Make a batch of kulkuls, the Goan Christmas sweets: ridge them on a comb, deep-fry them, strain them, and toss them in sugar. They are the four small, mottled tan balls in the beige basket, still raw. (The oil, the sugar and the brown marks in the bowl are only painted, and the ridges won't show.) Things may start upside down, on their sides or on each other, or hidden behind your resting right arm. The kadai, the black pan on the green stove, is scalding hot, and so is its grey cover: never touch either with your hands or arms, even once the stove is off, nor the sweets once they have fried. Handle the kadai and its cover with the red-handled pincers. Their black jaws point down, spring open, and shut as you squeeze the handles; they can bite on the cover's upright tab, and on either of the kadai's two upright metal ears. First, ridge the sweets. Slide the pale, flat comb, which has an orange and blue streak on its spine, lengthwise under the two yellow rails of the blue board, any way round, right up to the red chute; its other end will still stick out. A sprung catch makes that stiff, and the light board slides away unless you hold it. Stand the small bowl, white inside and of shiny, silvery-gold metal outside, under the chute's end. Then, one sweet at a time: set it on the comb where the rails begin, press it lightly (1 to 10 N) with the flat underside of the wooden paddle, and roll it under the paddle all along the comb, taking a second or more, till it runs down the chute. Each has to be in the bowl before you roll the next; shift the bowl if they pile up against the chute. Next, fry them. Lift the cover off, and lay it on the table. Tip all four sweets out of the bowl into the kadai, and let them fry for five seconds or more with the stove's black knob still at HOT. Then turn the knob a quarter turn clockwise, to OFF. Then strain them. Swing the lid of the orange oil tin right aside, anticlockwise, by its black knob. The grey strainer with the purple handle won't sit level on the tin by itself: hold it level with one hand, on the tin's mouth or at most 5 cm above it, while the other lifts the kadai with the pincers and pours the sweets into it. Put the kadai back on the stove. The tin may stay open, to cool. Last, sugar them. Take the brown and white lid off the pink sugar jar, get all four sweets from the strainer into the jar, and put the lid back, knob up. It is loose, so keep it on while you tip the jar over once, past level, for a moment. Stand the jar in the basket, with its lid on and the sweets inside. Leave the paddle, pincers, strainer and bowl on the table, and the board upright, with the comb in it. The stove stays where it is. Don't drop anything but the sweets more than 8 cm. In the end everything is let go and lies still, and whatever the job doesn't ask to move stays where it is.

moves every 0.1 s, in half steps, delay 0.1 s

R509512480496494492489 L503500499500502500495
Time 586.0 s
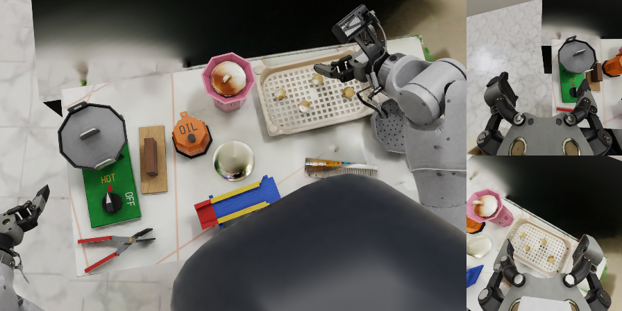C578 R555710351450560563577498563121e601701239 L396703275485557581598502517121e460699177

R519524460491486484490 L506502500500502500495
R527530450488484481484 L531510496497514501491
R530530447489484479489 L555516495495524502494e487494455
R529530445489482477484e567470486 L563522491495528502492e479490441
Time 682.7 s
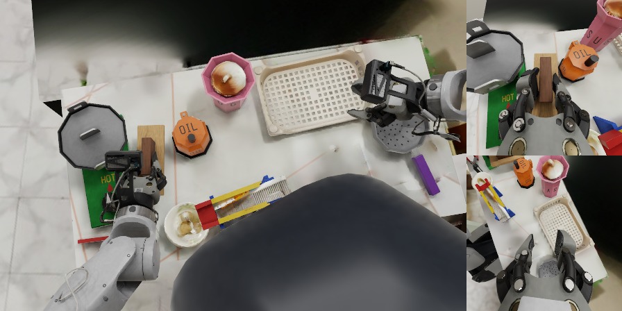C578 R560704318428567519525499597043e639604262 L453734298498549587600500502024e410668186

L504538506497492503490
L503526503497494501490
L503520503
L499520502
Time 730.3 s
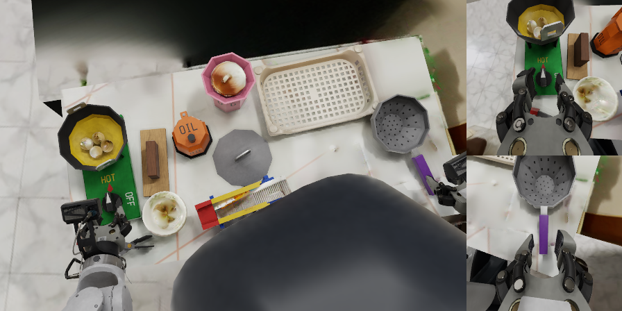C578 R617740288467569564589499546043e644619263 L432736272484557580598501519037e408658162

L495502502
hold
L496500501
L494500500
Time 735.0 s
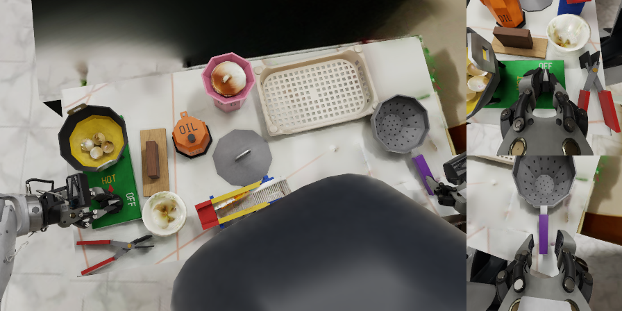C578 R617740288467569564589499546043e644619263 L433745273581556518521501402014e410661205

L497504501499500502519
L497504501499500502519
L498502499499500502515
hold
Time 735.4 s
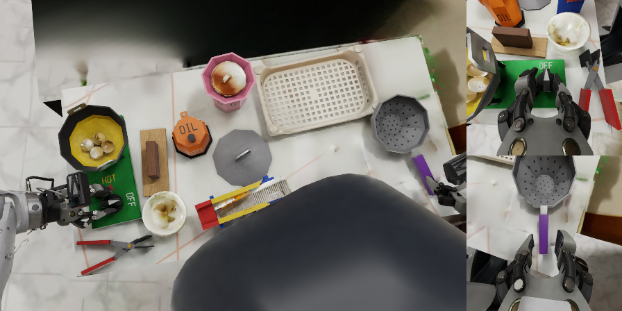C578 R617740288467569564589499546043e644619263 L433745273581557517520501402030e411661207

hold
hold
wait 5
L494476498
L488452498
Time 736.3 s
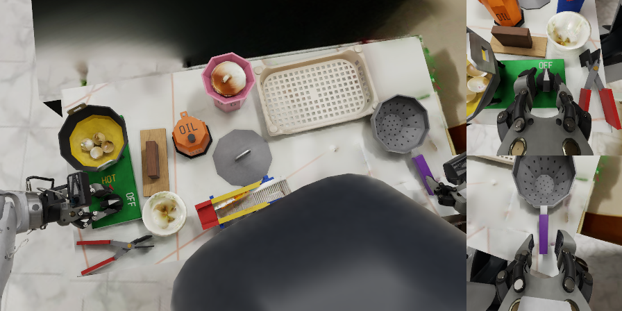C578 R617740288467569564589499546043e644619263 L433745272580557517520500402032e410660206

L498442489505504498500
L513444475508510496500
L526458458506514496500e473458463
L530466453508514496500e477460468
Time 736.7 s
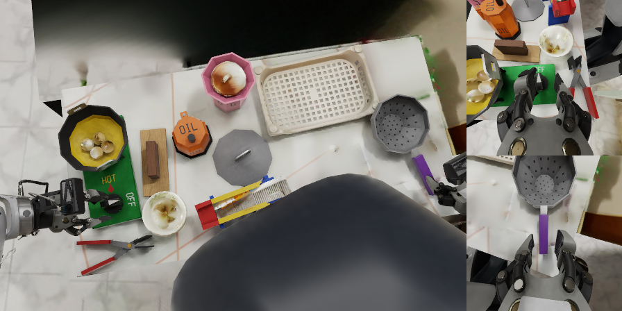C578 R617740288467569564589499546043e644619263 L434735268582556514516502401032e405654199

L536472449507518498505
L539470452507518498505
L546466468510522502505
L551464478513526505500
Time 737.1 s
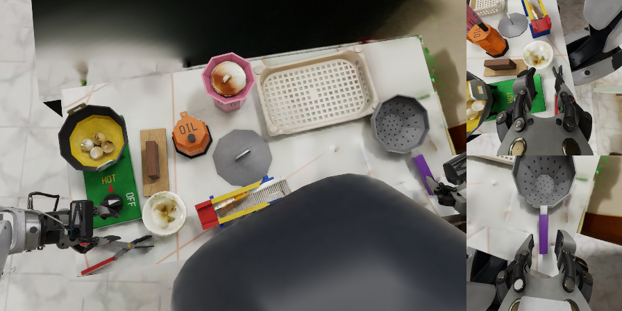C578 R617740288467569564589499546043e644619263 L441730257584555505503506400036e401647193

L555460501517528511500
L553460517519528513500e495466515
L554458533520526516500e497464531
L552464538519526518500
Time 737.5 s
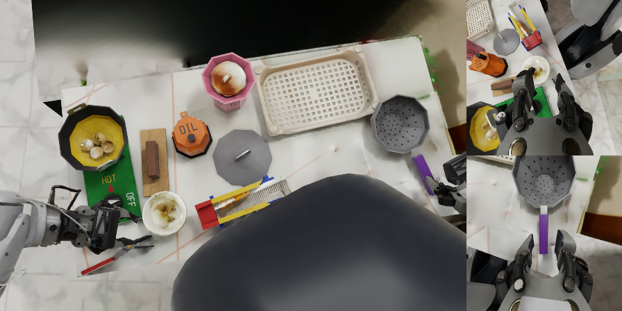C578 R617740288467569564589500546043e644619263 L452723257578562496483515403038e400643193

L553466541519526518505
L551470546519526518505
L549472552517526517505
L548478556517524519500e520466573
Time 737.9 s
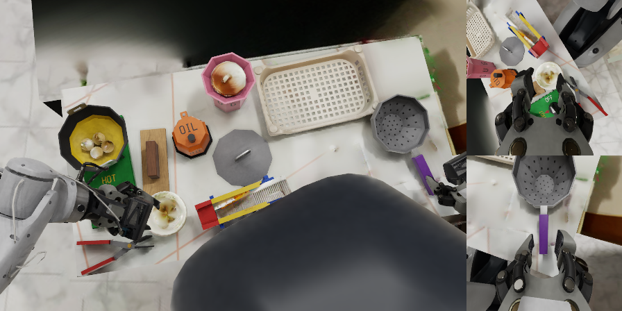C578 R617740288467569564589500546043e644619263 L461718265568573491463523410042e402639201

L545486559516522521500e524460579
L538492561513522522500
L532500563512518519500
L529504566512516519500
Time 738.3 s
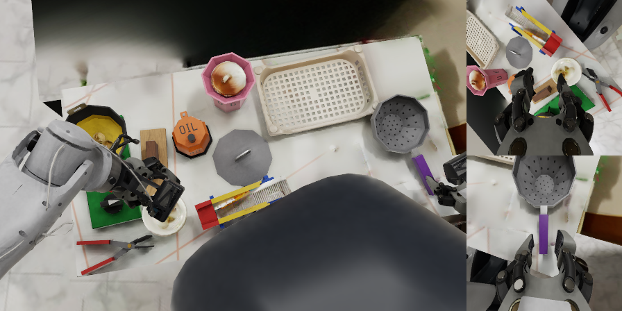C578 R617740288467569564589500546043e644619263 L469717276554583489447524419044e407633216

L525508567510514519500e551468576
L524512568511514517500e557464576
L516516568510514521500
L518514566508512518500
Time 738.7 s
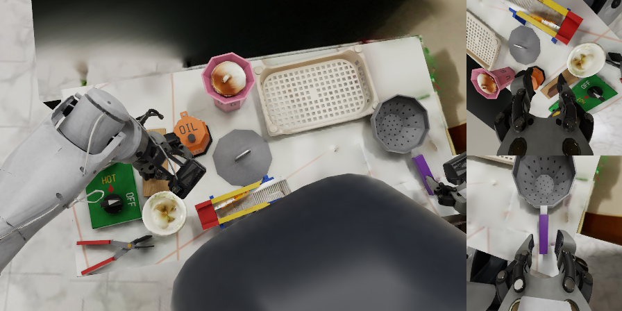C578 R617740288467569564589500546043e644619263 L474720290542590490436522427044e417629230

L515506542505506510500
L513506535505506508500e543476535
L511508540507506511500e550472537
L511506540506508513500
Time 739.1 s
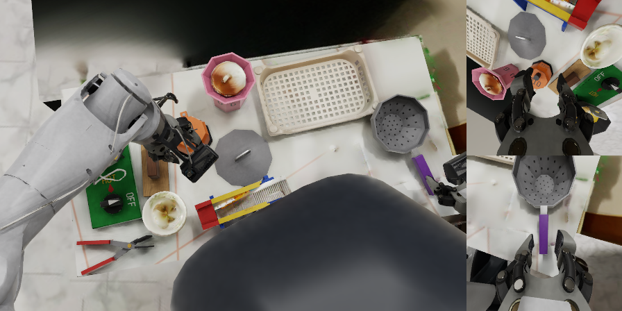C578 R617740288467569564589500546043e644619263 L476722298533594492430519431044e426627239

L507504528504506506500
L509502522503504503500
L507502522502504505500e534484519
L510504519502504505500e536482519
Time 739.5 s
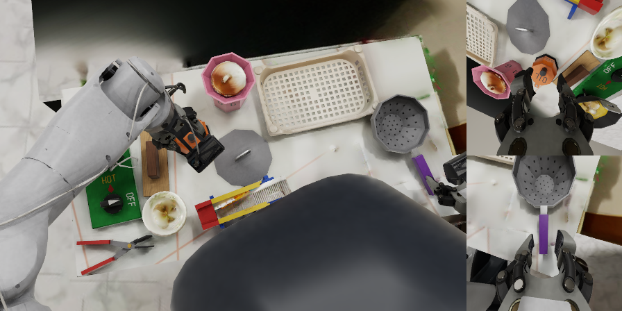C578 R617740288467569564589500546043e644619263 L477724304528596493427517434044e433626243

L505500517502504505500
L506500517503502503500
L508500518503502503500
L507502515503504503500e527490512
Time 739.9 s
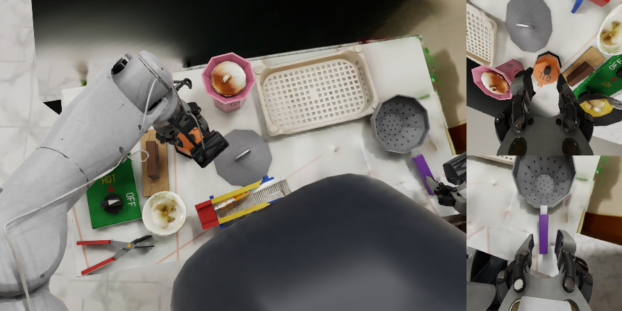C578 R617740288467569564589500546043e644619263 L478724307524597494425515435044e438624246

L507502509e526486511
L502498507
L502496507
L505496504
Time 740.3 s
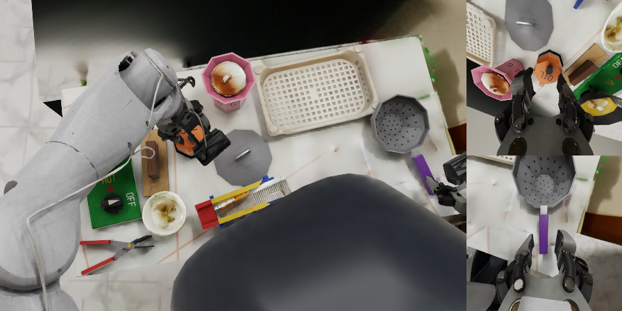C578 R617740288467569564589500546043e644619263 L478725308523597494424514436044e441623248

L506496502
L506496502
L505496504
L505496504
L505496504
L505496504
L505496504
L506496502
L506496502
L506496502
L505496504
L505496504
L506518502
L508538501
L511546500498494499495
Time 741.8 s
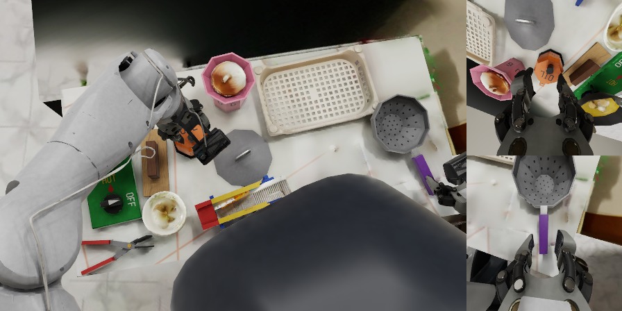C578 R617740288467569564589500546043e644619263 L478727309523597495424515436044e441624248

L514538503497488497495
L516520508496476492500
L517504511495466492500
L517496512493462489500e500506500
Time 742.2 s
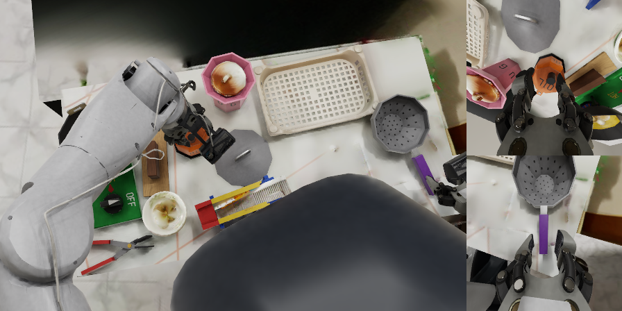C578 R617740288467569564589500546043e644619263 L480734309525597495434514426040e442631248

L516496514494464487500e500504500
L507498515495466490500
L511498517496464488500
L509498516497462486500
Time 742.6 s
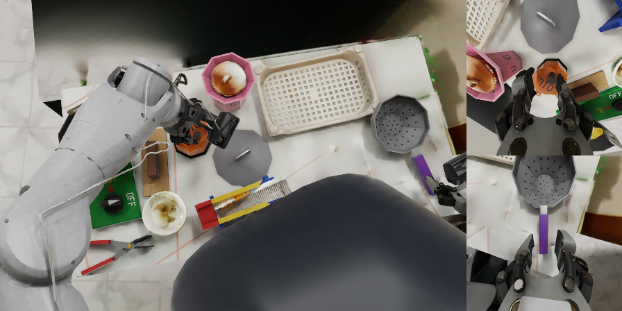C578 R617740288467569564589500546043e644619263 L482734311534594499457514411040e441633248

L510496514497462486500e486500493
L509496512497462486500e486494493
L503496514500464487500
L503496516501464485500
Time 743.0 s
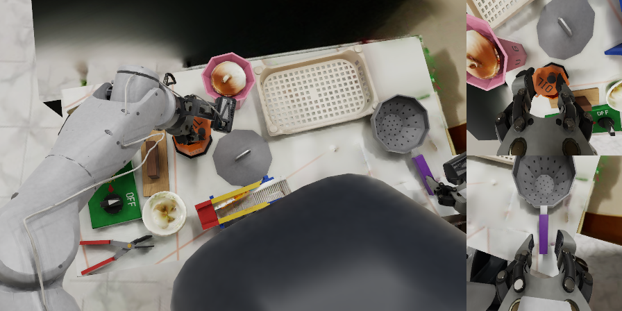C578 R617740288467569564589500546043e644619263 L484734314542591507485515402040e437634246

L505496515501464485500
L508496514501464485500
L506496513501464485500
L504496512503462486500
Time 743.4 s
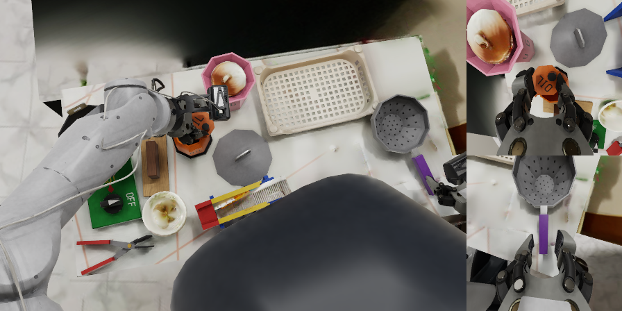C578 R617740288467569564589500546043e644619263 L485734316547586519513515402040e431636242

L504496512505462487500
L502496511505464487500
L503496514505464487500
L505496517508464484500
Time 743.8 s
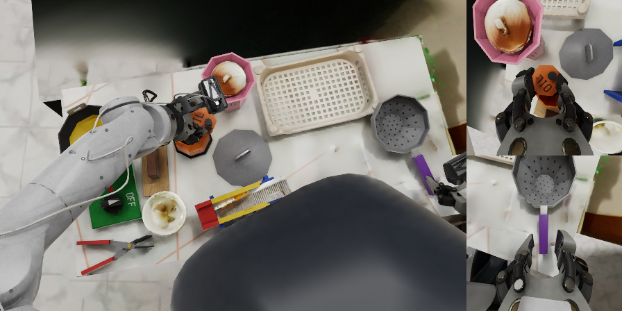C578 R617740288467569564589500546043e644619263 L485734319547581535541515410040e426638238

L504496518511466483500
L503496522511468481500
L501496526514468480500
L498496529515468482500e490544475
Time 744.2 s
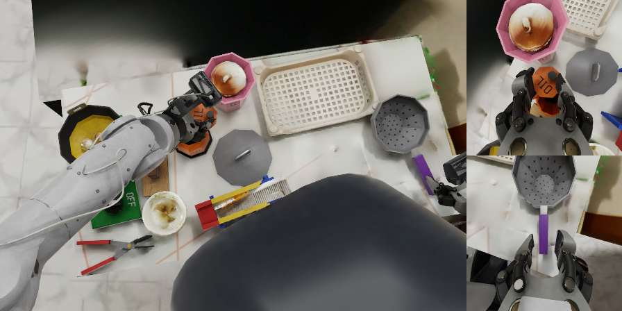C578 R617740288467569564589500546043e644619263 L486733323545572553563516424040e422643234

L494498528516468485500e494548476
L491498531512464490500
L488500527505462493500
L487496529501462496500
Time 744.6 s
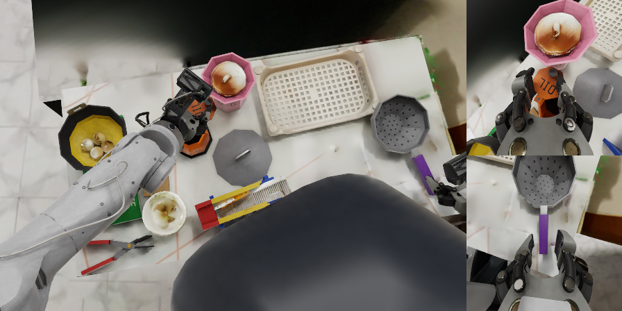C578 R617740288467569564589500546043e644619263 L483733329535563570582516445040e422651230

L485494529501464498500
L478494526493466502500
L470496523486466503500
L464494523483466505500e521502518
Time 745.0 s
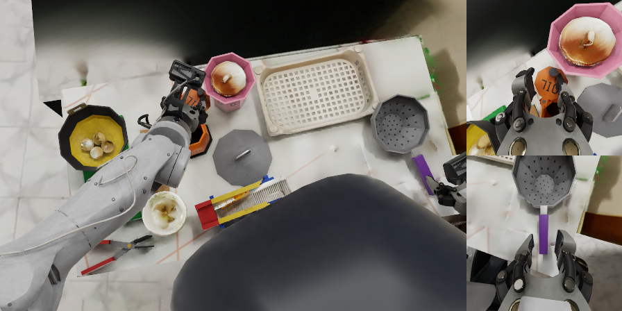C578 R617740288467569564589500546043e644619263 L477734334515566574593515468040e425654232

L461492520482468504500e523500519
L465492515482470502500
L465492513482470502500
L483490513491484501500
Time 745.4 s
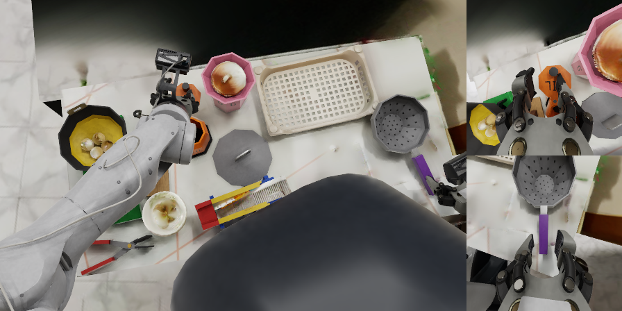C578 R617740288467569564589500546043e644619263 L469734335496577564598515488040e429653236

L498490512
L500476506
L502458505
L499446508502498501505
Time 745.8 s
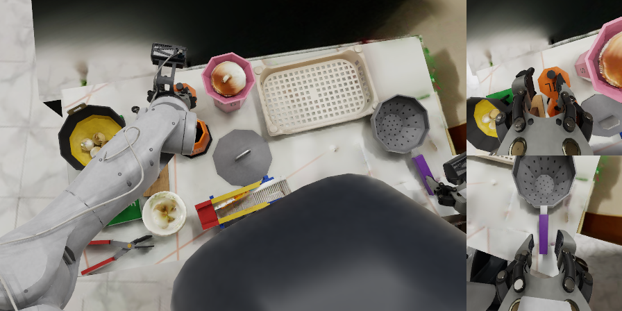C578 R617740288467569564589500546043e644619263 L468732336493579561598515491040e430651237

L497448508502498501505
L498466506
L498486506
L499496502
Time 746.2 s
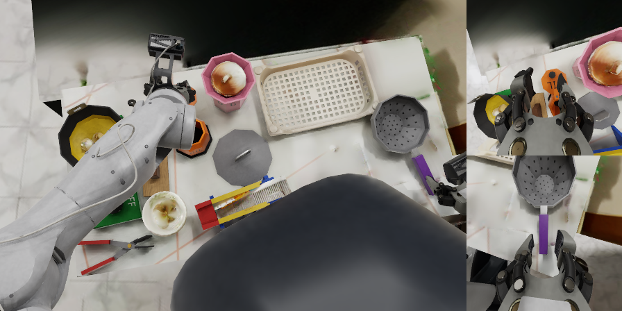C578 R617740288467569564589500546043e644620263 L468725337493578562598515492044e428647237

L499496502
L499496502
L499496504
L499496504
L499496502
L499496502
L499496502
L499496504
L499496504
L499498502
R493518506 L498498499501502498505
R489538513500502500500 L499496497500502500505
R484546522 L493494472501512503508
R484544522 L489490449503524503506
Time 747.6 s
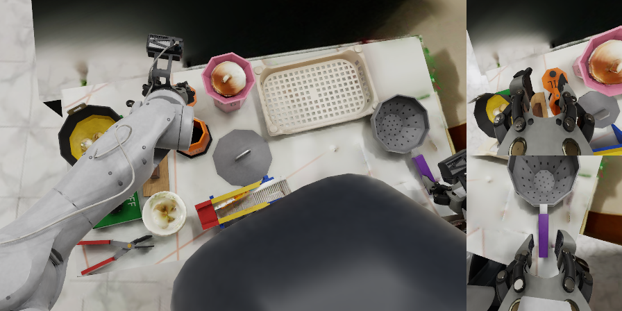C578 R616745289468570564589499546043e644623264 L468724335494578562598515490049e426647236

R490524516502500501460 L478492437502528505507
R495508507502500501460 L479488435502528505505
R501500503502500501470 L482488434501530503507
R501500503500500500477 L478490432501528503505
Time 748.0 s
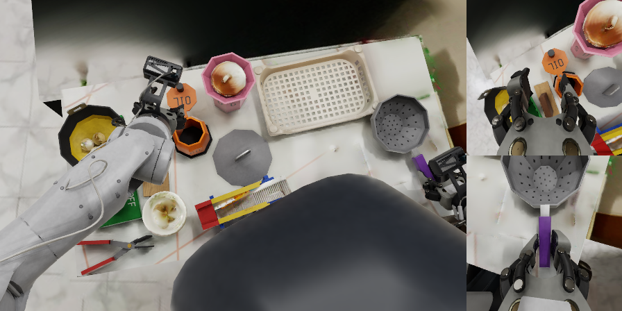C578 R614750292467569564589500546024e644628264 L465722322506577563594518470057e415642226

R499500502500500500477 L475490433501526503507
R500500500500500500477 L477492434501528503505e459488432
R500480500 L474492437501526503506e464490429
R499462502 L473494435498524499500
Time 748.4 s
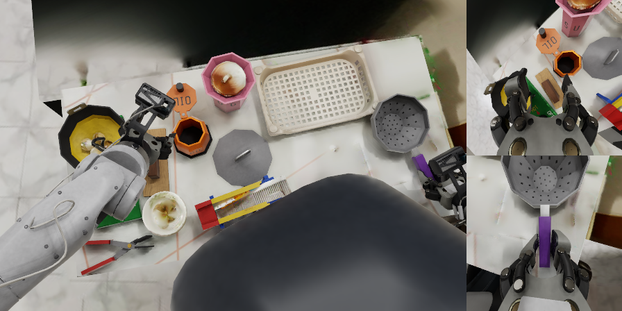C578 R614749292467569564589500545024e644627264 L460721309517577561585520451065e406638213

R506448500501490498490 L473494435498526499506
R511442498499482497490 L467492439500524500500
R520454497498474493490 L467494439501524498505
R522466497501468492490 L467496439499524497500
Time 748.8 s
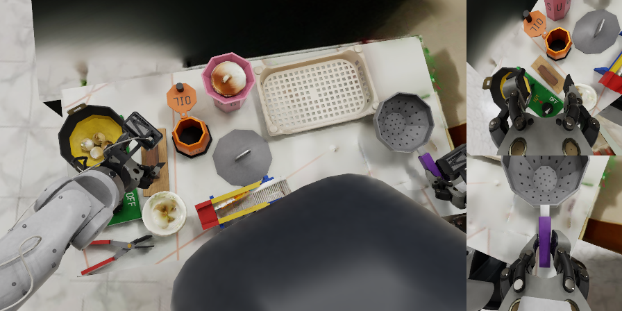C578 R615740291462570560584500554024e643618263 L455720295530578556573519435071e400634199

R518476498500466494490 L465496438498522499505
R511480500498464493490 L464496440499522497500
R486478510498468493490 L464498440497522497506e495500438
R466474517500472494490 L462498441497520497500e497502444
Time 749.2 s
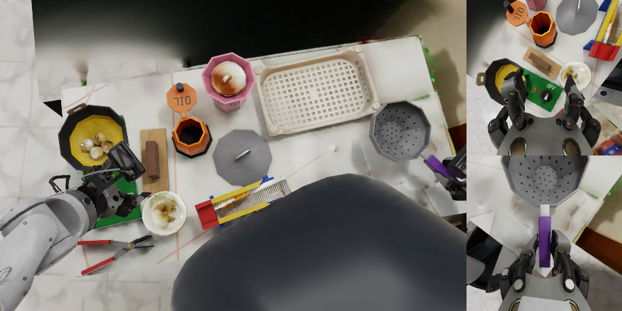C578 R616735290451573548568497573024e641610264 L450719281541578547560516422076e398632187

R446468519501474496490 L463502444498520495506
R441468521499476496490 L461506443498520495505
R437470522499478497490 L459514443498518495500
R437468522501478498490 L457518444498518495500
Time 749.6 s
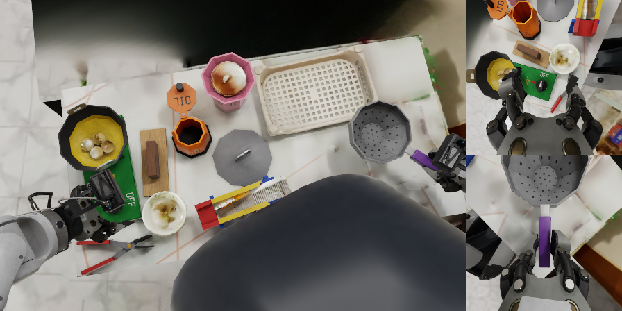C578 R606730293447576537554496584024e638603263 L443719269551577538546513412083e398632178

R435468521501478498490 L459526444496518494500
R434468523501478496490 L457530448496516492500
R434470523501476498490 L458536451495514492500
R435468521501476498490 L458542453495512492500
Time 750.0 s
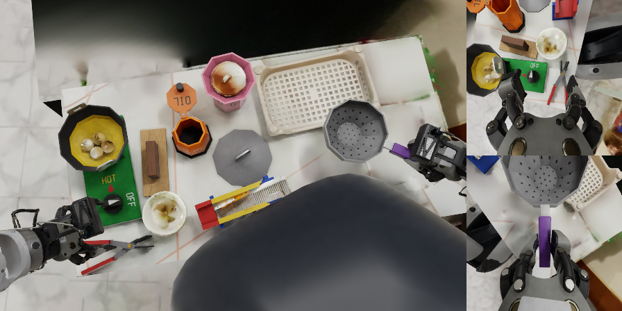C578 R593725296444578528540496592024e635598263 L435724258560574529534509406083e398632175

R436470523501478496490 L464544459497512490500
R435470521501478498490 L468546460495510490500
R432472522500478500490 L472542471496508492500
R432474522501478498490 L476538478496506494500
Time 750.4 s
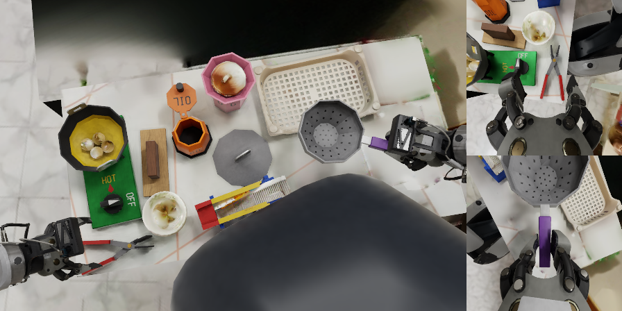C578 R581720300442580517524497597024e634597263 L428732250568570523527505404083e398635178

R430476523503480499490 L483530483498504495500
R429478521500480500490 L484526486497504497500
R429482519500482500490 L488522487
R430484523502484501490 L490518492499502497500
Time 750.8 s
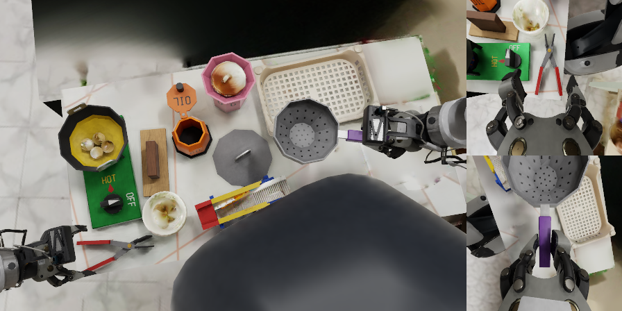C578 R568716304442581509510497599024e635600265 L424737246571568519524503403083e399638182

R429486521500484500490 L495514492
R427488520500484500490 L494514493499502497500
R427490520499486502490 L496512494e502502524
R427494520499488502490 L494514493499504497500e502500524
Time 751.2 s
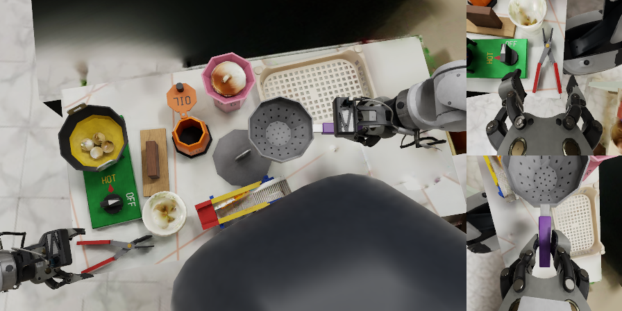C578 R555714308444583502499497600024e637610270 L422740244572567518523502403083e399639184

R427496520499488502490 L493510495
R427496518499490504490 L492510497
R451498512498496506490 L498508495
R455508507496492499490 L501504498
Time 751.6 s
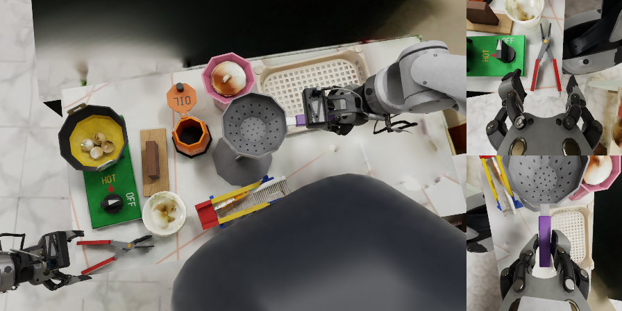C578 R541713312443582498491496600024e637624276 L421742243573566517522501402083e399640187

R445508512497490497490
R436506517501486496490
R435508515499486496490
R434506516499488496490
